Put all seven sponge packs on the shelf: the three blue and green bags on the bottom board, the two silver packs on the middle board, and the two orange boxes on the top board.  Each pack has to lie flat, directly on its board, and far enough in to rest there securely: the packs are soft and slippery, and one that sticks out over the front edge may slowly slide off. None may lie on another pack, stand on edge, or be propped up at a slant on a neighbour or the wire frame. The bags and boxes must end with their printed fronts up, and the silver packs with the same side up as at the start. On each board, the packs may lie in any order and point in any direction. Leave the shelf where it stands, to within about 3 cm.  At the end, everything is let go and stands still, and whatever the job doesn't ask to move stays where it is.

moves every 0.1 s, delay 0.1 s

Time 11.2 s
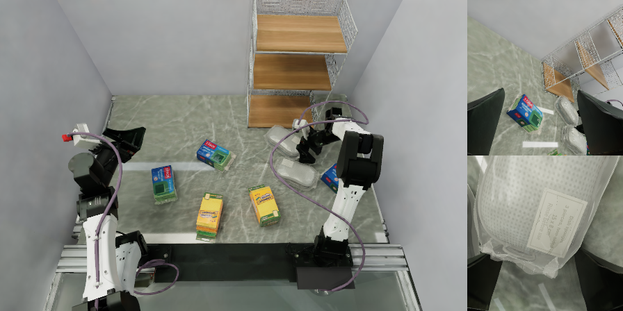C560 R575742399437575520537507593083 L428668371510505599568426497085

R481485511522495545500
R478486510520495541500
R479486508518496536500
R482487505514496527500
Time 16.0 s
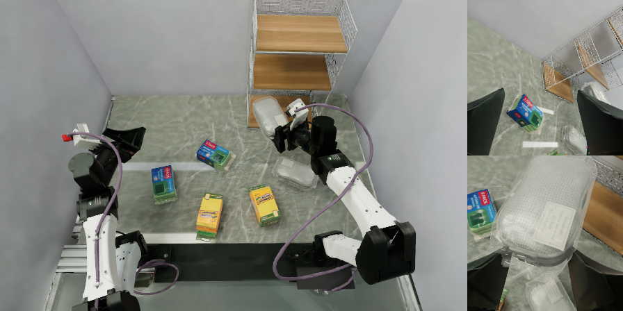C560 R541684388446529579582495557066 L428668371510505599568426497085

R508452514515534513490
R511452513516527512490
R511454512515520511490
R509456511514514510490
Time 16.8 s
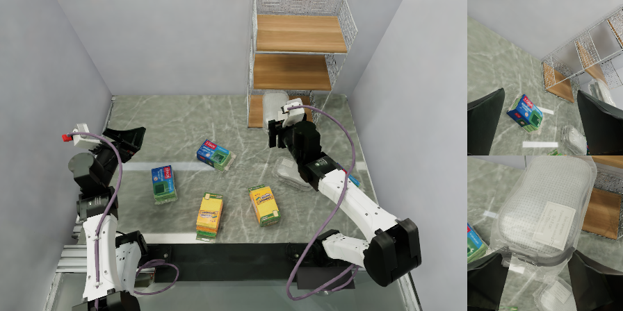C560 R542680390472524593595495529065 L428668371510505599568426497085

R499462506513504508490
R500469504511503507490
R500480503507502505490
R499490502504500502490
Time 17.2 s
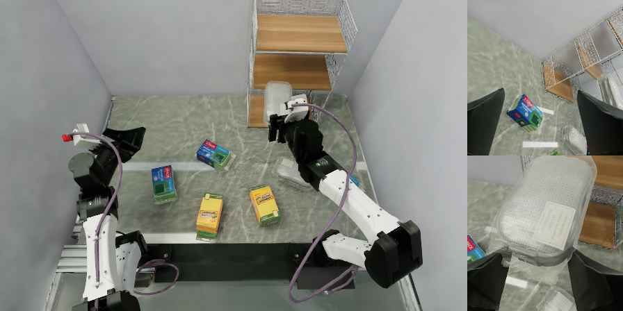C560 R542672391475514596597499525065 L428668371510505599568426497085

R499498501
R499503500
R499505500
R499506500
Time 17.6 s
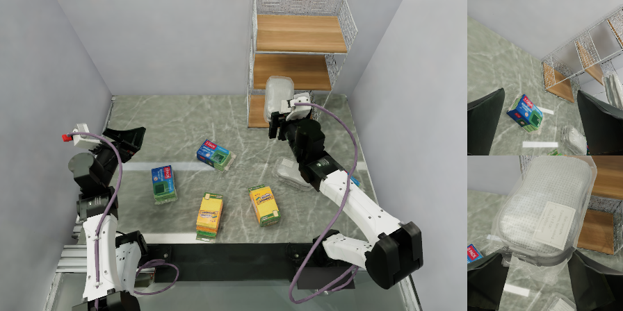C560 R542669391475510596597500525065 L428668371510505599568426497085

R499506500
R499505500
R499505500
R500505500
R500505500
R500505500
R500505500
R500505500
R500504500
R501503499
R501503499
R501503499
R501502500
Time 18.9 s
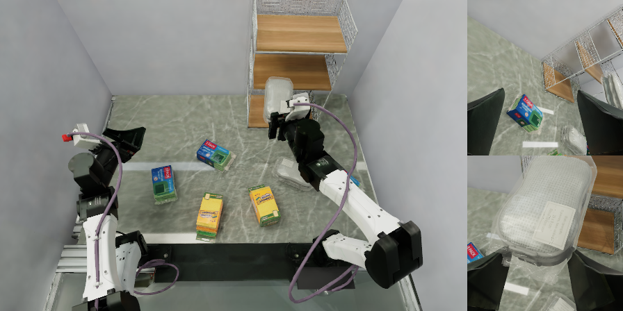C560 R542670391475511596597499525065 L428668371510505599568426497085

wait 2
R498501504
R497500510499501500490
R495500525
R493495538501502501490
R496488550503502502490
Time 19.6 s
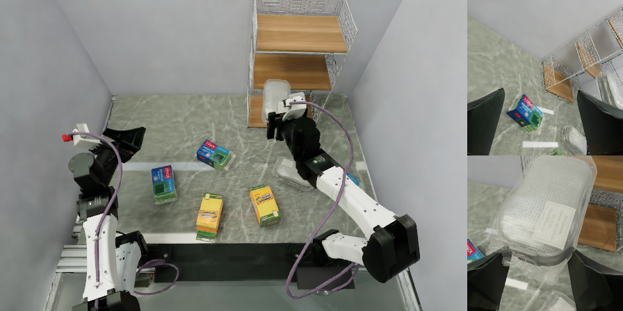C560 R540674395475516596597498525065 L428668371510505599568426497085

R499483556505501503490
R501479559507500504490
R501480560507500503490
R499481559506499503490
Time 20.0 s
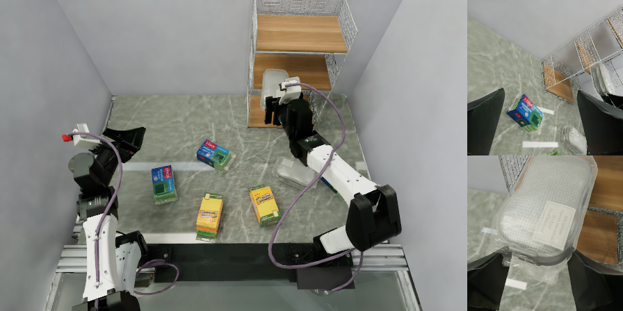C560 R541676414478517596597499523065 L428668371510505599568426497085

R498481558506499503490
R499483558506499502490
R501486557505499502490
R501490551505499502490
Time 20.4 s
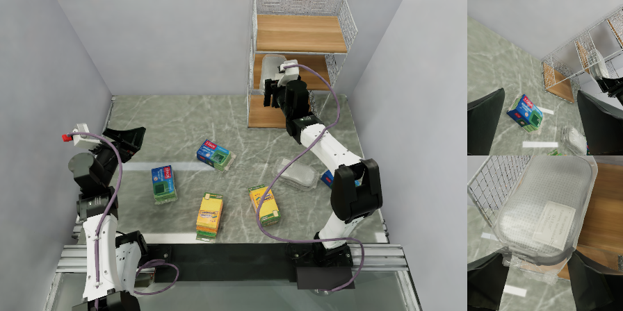C560 R541675432478515596597500523065 L428668371510505599568426497085

R501495545504499501490
R501499530503499501490
R500503519
R501503509501499501520
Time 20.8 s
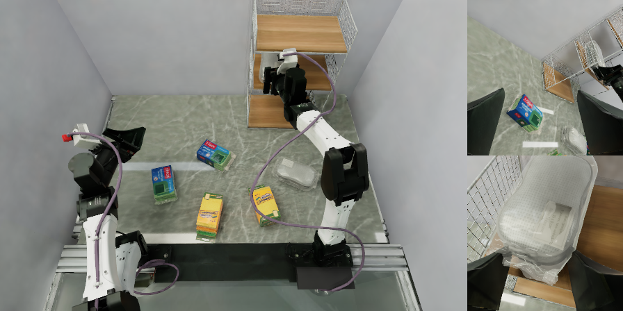C560 R541675443477512597597500523065 L428668371510505599568426497085

R501502506500500500520
R501502505500500500518
R502502505
R502502505
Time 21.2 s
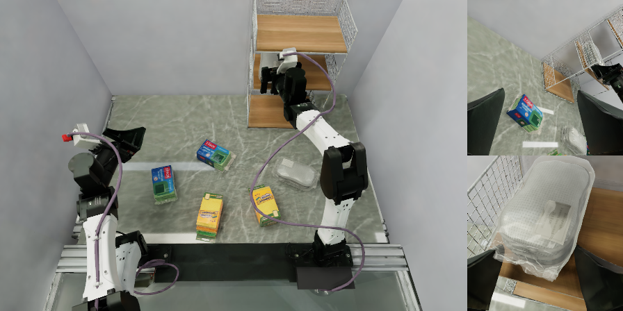C560 R541675444476511596597500524083 L428668371510505599568426497085

R502502505
R502503504
R502503502
R502504501
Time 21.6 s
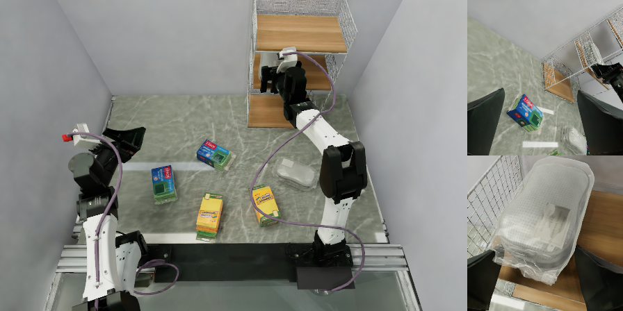C560 R541674445476510597597499524083 L428668371510505599568426497085

R501504500
R501504500
R501504500
R501504499
R501504499
R501504499
R501504499
R501504499
R501504499
R501504499
R501504499
R501504499
R501504499
R500504499
R500504499
R500504499
R500504499
R500504499
R500504499
R500504499
R500504499
R500504499
R500504499
R500504499
R500504499
R502503494
R503502488
R507499471
R510492458
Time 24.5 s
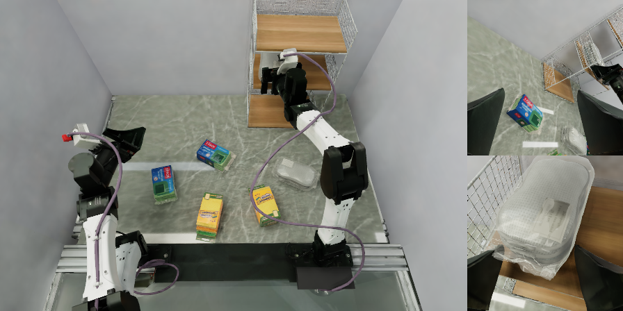C560 R542677443476512596597500524083 L428668371510505599568426497085

R509478445502500500500
R508479440
R501488434501500500500
R495491429503501500500
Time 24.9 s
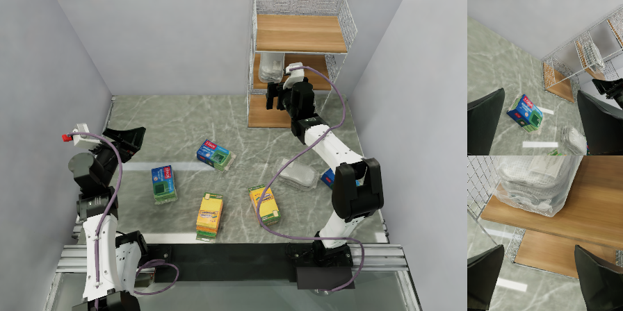C560 R547684423478524594597501523083 L428668371510505599568426497085

R487486425506501501500
R483482424509501501500
R485485427511502502500
R488491429510503502500
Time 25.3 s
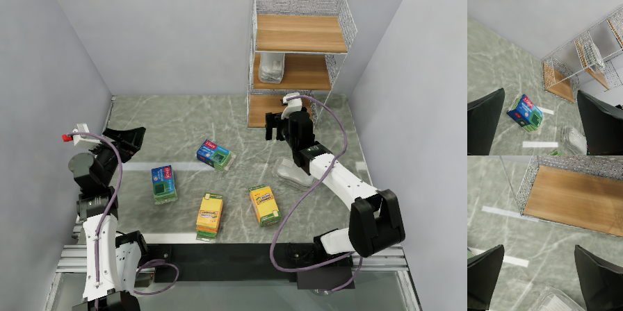C560 R544692398477532592597500524083 L428668371510505599568426497085

R489497431509503503500
R490499432509504504500
R491501433509503505500
R493504433509504505500
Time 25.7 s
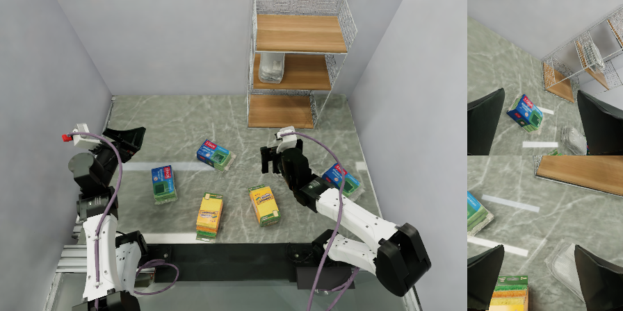C560 R540702372476535590596498527083 L428668371510505599568426497085

R495508434509503506500
R497512434509503507500
R500513440509502508500
R502512446510502509500
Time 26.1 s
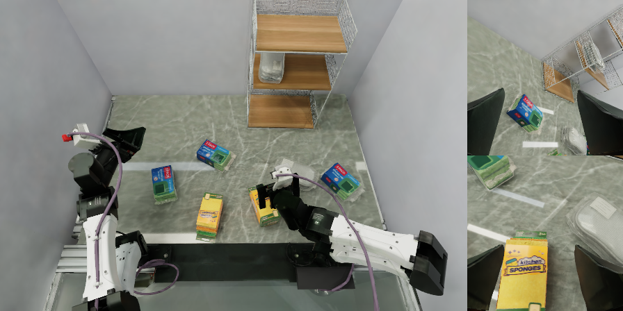C560 R535712346469535588594496535083 L428668371510505599568426497085

R504507460510502510500
R505504469511502511500
R504496484510504512500
R502492491509504512500
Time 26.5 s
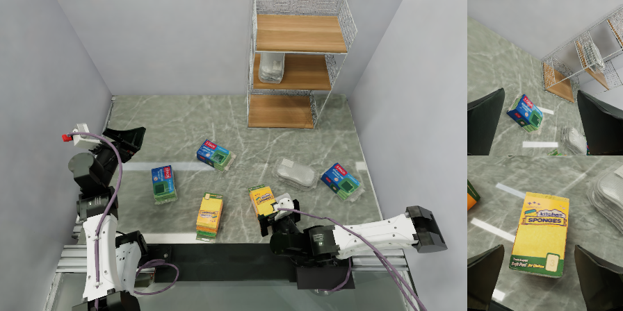C560 R536721330461531587590493543083 L428668371510505599568426497085

R499487498506505512500
R496484501505504512500
R494482501504503511500
R492482501504502510500
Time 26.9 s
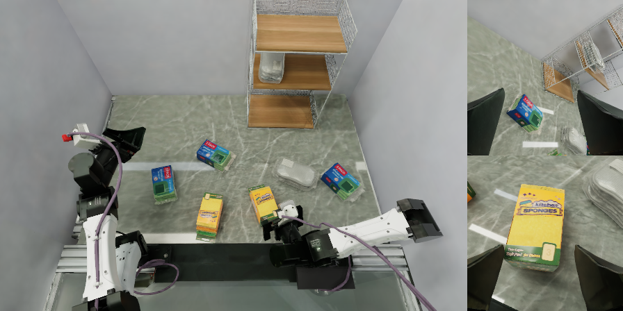C560 R538722329463527589592494540083 L428668371510505599568426497085

R491483500504501509500
R490483500504501509500
R490484499503501508500
R492487499502501507500
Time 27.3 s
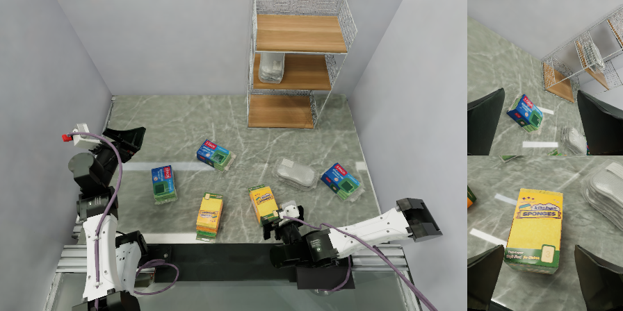C560 R538721329463523590592496539083 L428668371510505599568426497085

R493490499500500505500
R494492499500500504500
R496495499
R498498500
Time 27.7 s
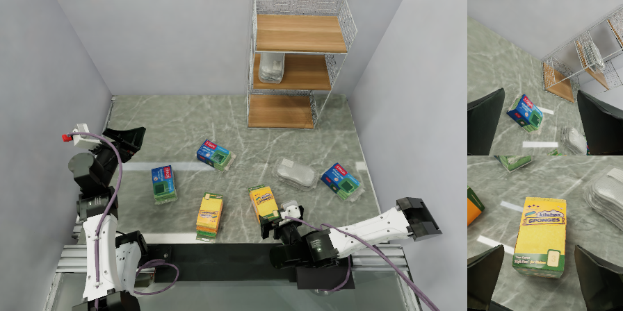C560 R536718329463520591593501538083 L428668371510505599568426497085

hold
hold
hold
R502502500
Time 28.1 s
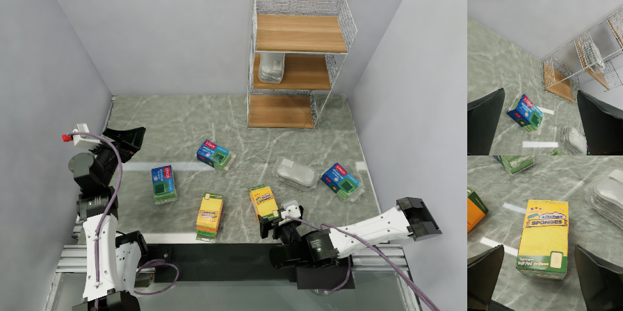C560 R535717329462520591592502538083 L428668371510505599568426497085

R501502500
R501502500
R501502500
R501502500
R501502500
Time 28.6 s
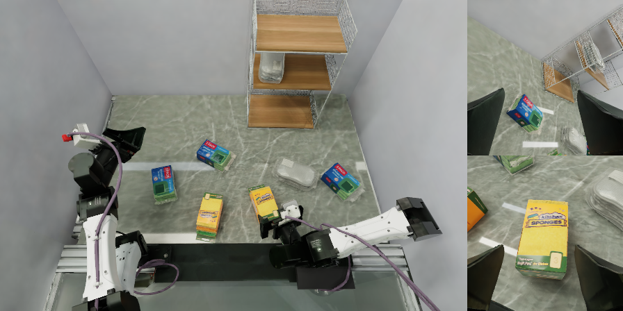C560 R536717329462520591592501538083 L428668371510505599568426497085

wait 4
R501504503499502499500
R500507506499504499500
R500511509499507499500
R498515510499508499500
R497516507499506500500
R497514504499504503500
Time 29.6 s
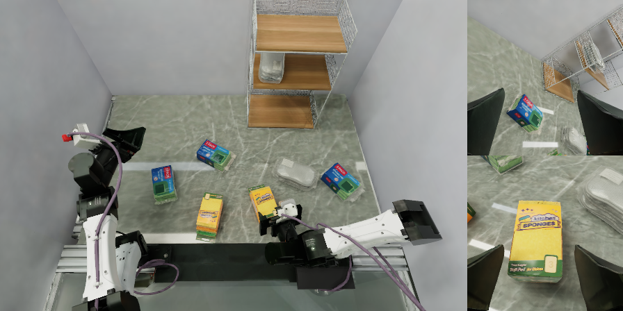C560 R537720332470521593595497531083 L428668371510505599568426497085

R497513501498501505500
R498512500498501505500
R498516500498501504500
R498521500499501503500
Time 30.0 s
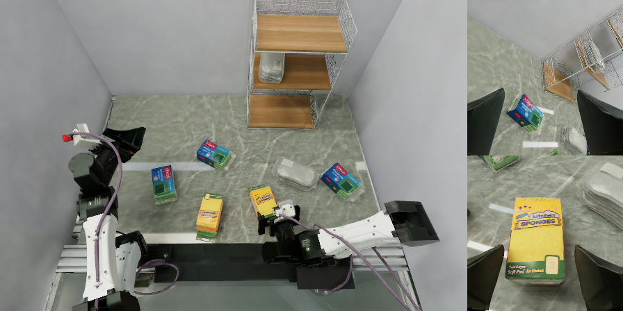C560 R536723333472521594595497530083 L428668371510505599568426497085

R499530500499501503500
R499534500498500505500
R496528499498500507500
R493521499498500509500
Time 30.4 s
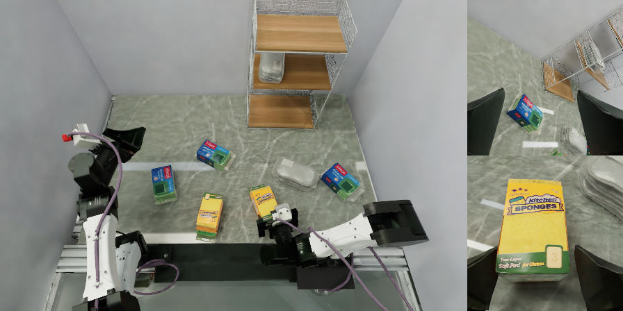C560 R538732333473522594595491530083 L428668371510505599568426497085

R490509499498501511500
R491503499498501511500
R494500499498501509467
R498500499498501507467
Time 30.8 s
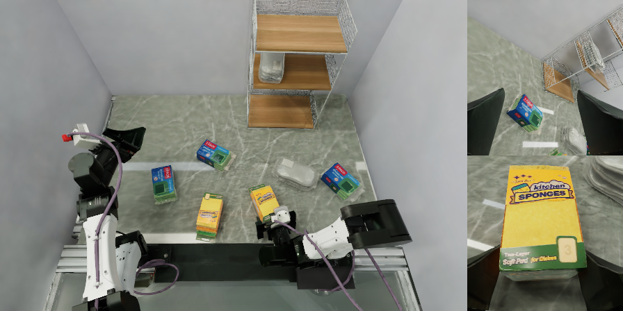C560 R536736333472522594595494530079 L428668371510505599568426497085

R499501500499501505476
R500501500499500504483
R500501500499500503484
R501501500499500502484
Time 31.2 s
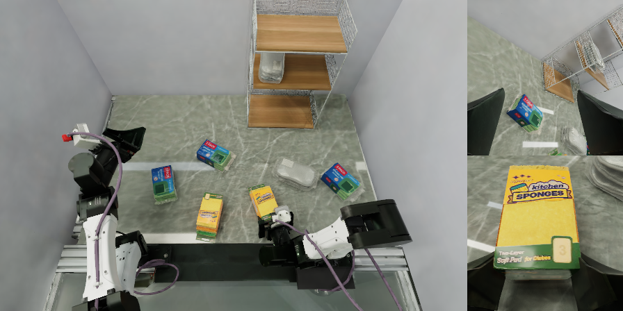C560 R536736333472521594596497529067 L428668371510505599568426497085

hold
hold
R500494500
R499487500
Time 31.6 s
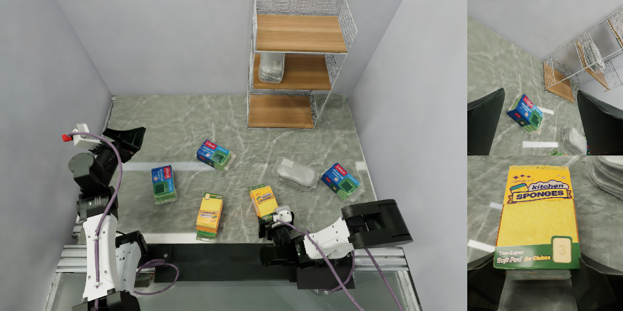C560 R536736333472521594596499529067 L428668371510505599568426497085

R499469503501501500490
R499455507502503498490
R499436520503507496490
R503427532503509492490
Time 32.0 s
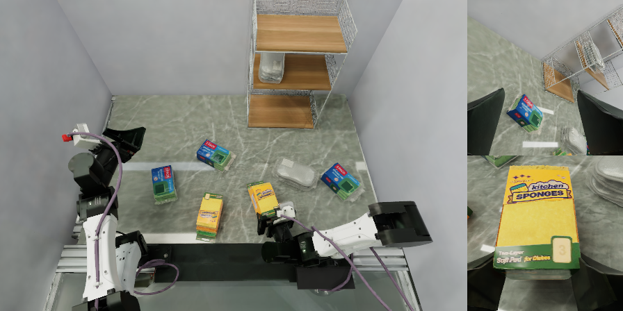C560 R534726334472519594596509527067 L428668371510505599568426497085

R508423542503510488490
R507422545502507486490
R504423546502504486490
R501421547503502488490
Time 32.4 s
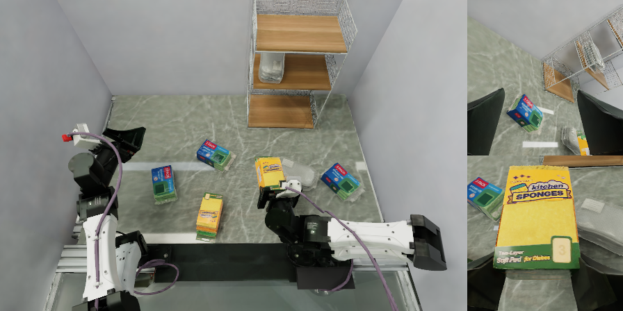C560 R538698350490516598599511509067 L428668371510505599568426497085

R499420548504500489490
R497420549505499491490
R496418550506498492490
R497415551508497494490
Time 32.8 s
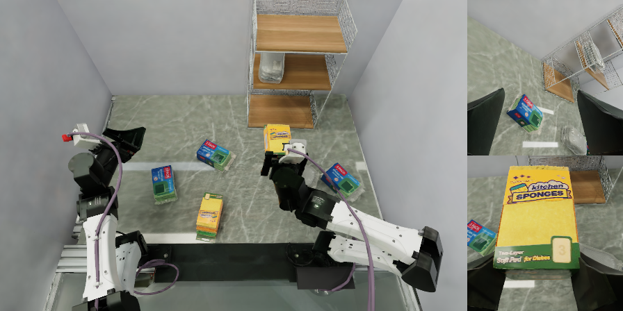C560 R540677364498514599600505501067 L428668371510505599568426497085

R497414551509497495490
R498412551510497495490
R498414549511497495490
R498419547511497495490
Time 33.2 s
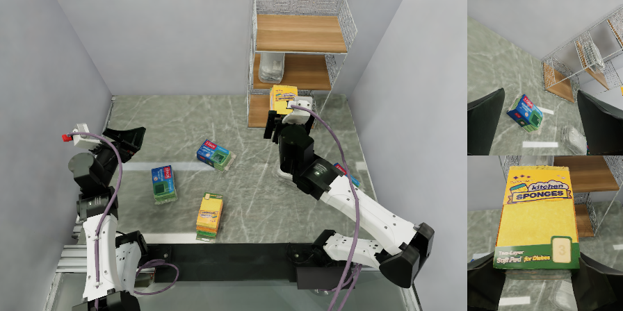C560 R542653381504506600600503496067 L428668371510505599568426497085

R498433539509496495490
R497442532508496495490
R496457521507496495490
R496466514506496496490
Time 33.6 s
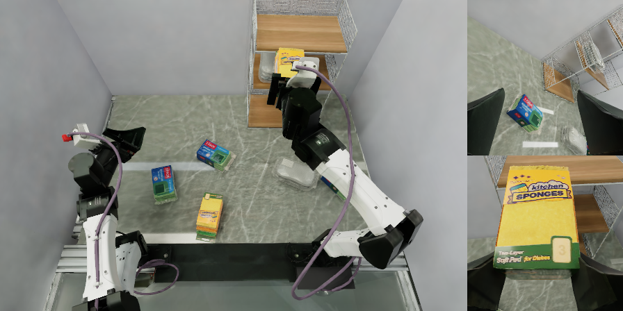C560 R544633396506497600600502495067 L428668371510505599568426497085

R495478506504496496490
R496481503504496497490
R496483500503497498490
R497484499503497498490
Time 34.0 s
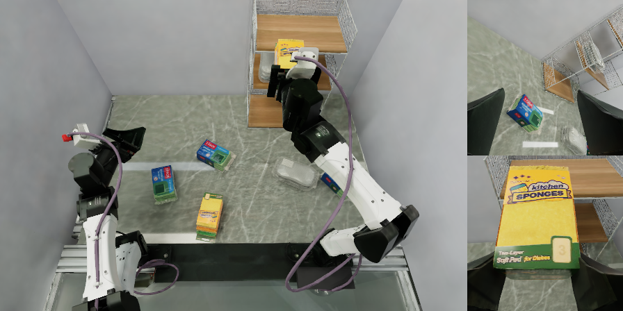C560 R543631397504497600600500496067 L428668371510505599568426497085

R497484499504497499490
R497484500504497499490
R497486500504498499490
R498487500503499500490
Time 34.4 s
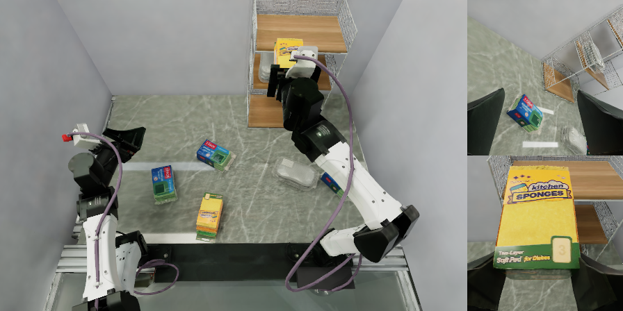C560 R543630397503496600600498497067 L428668371510505599568426497085

R499493500
R499497501
hold
hold
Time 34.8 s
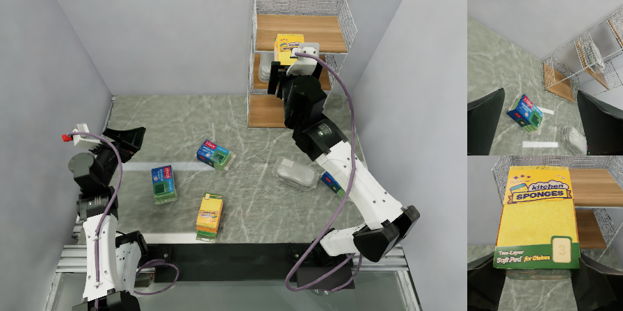C560 R543627397502494600600498498067 L428668371510505599568426497085

hold
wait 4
R502502506
R504502512
R506503528
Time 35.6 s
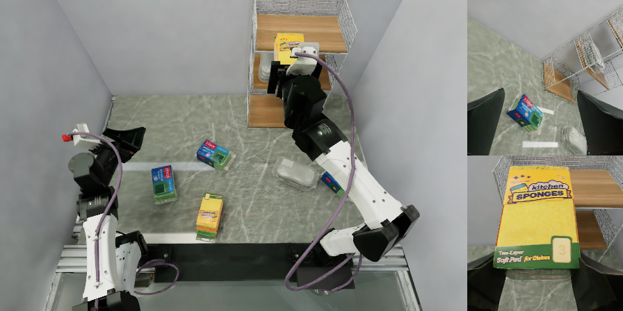C560 R543627398502494600600498498067 L428668371510505599568426497085

R507502542
R504498553
R501497557
R498496557502497502490
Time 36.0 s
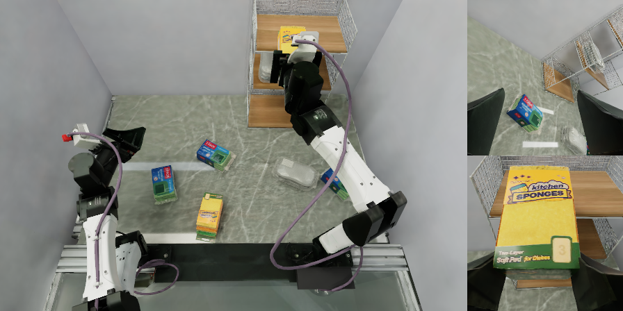C560 R546630412505496600600497495067 L428668371510505599568426497085

R497495556502497502490
R498494556502498502490
R499494557502498502490
R500499551
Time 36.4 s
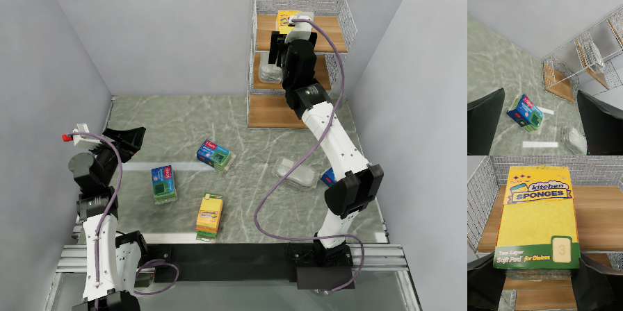C560 R546629434504493600600498495067 L428668371510505599568426497085

R501505545
R500511530498498501490
R499512518498498501490
R499509505497498501518
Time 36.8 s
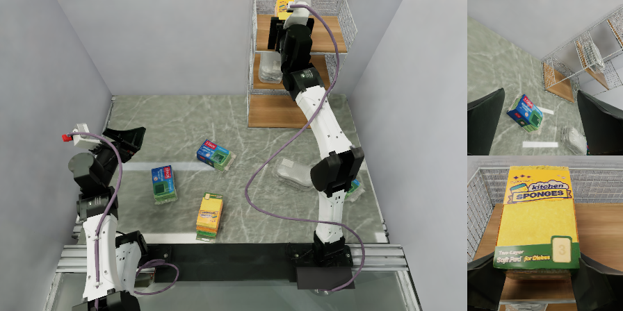C560 R547630447504492600600498496067 L428668371510505599568426497085

R499507502497499501518
R500507502497499501516
R500508501497500501500
R501508501497500501500
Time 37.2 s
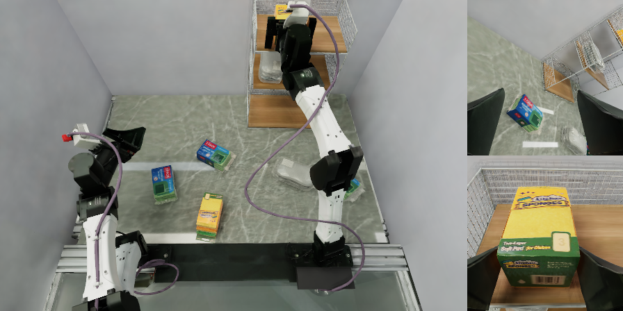C560 R546630447503492600600498497083 L428668371510505599568426497085

R501508501497500501500
R501508501497500501500
R500507501
R500505500
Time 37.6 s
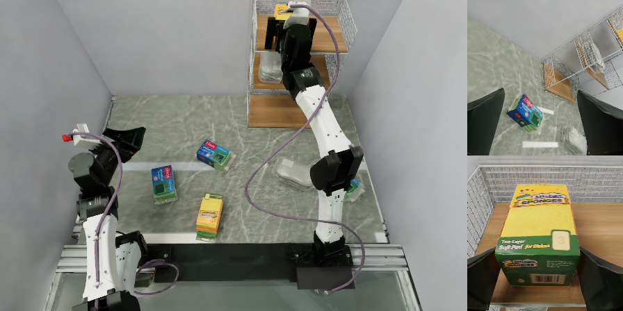C560 R547631447503494600600499497083 L428668371510505599568426497085

hold
hold
hold
hold
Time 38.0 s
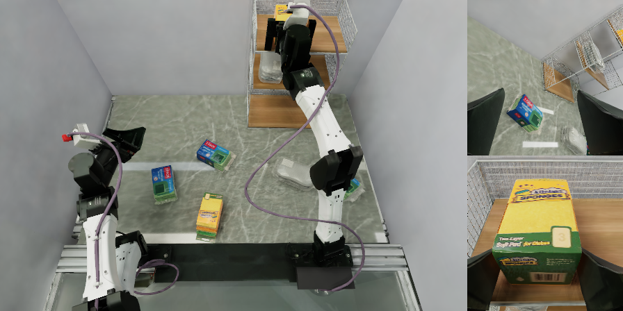C560 R547633448503495600600499497083 L428668371510505599568426497085

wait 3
R500498493
R499497487
R499493470
R499479452
R503476443501500500500
R503477444500499500500
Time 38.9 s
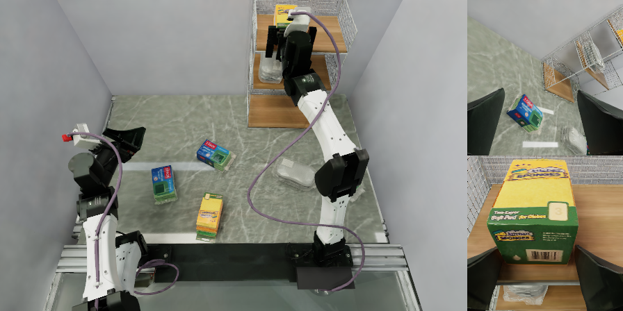C560 R547636441502499600600498498083 L428668371510505599568426497085

R514495448494498498500
R525520452486497495500
R536547451477494493500
R544560450471492492500
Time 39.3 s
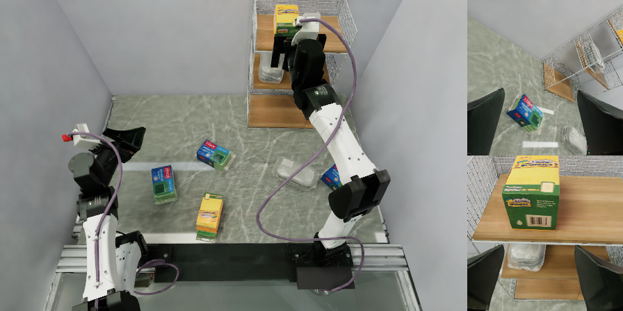C560 R550633425499503600600497501083 L428668371510505599568426497085

R549569447468490491500
R546572444467488491500
R542576442466485490500
R539577442466484490500
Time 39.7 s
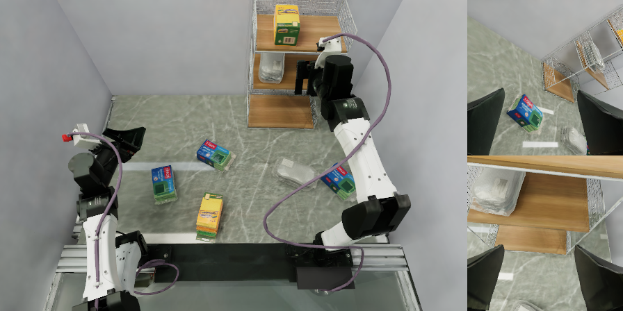C560 R568651411496532595600493507083 L428668371510505599568426497085

R539577441467482490500
R538576440468481491500
R539575439469480491500
R538571439470479491500
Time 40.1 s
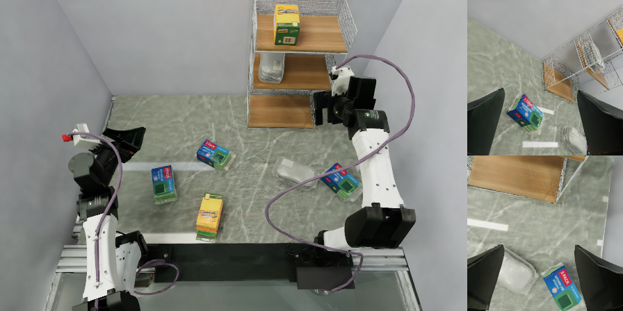C560 R584674395491561579598490519083 L428668371510505599568426497085

R538570439472478492500
R537569439472477492500
R538570439473476493500
R538570440473475494500
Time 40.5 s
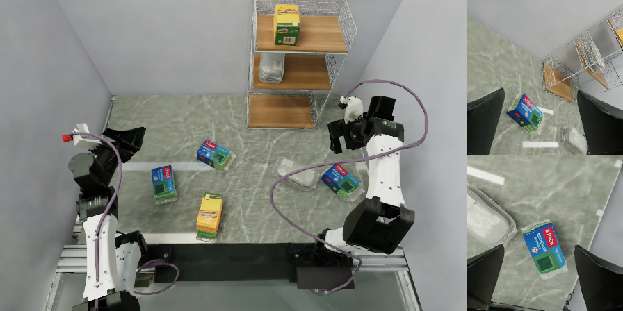C560 R600694377487581558594491533083 L428668371510505599568426497085

R535567445475476496500
R532561449477476497500
R524549457481478498500
R520540462484480498500
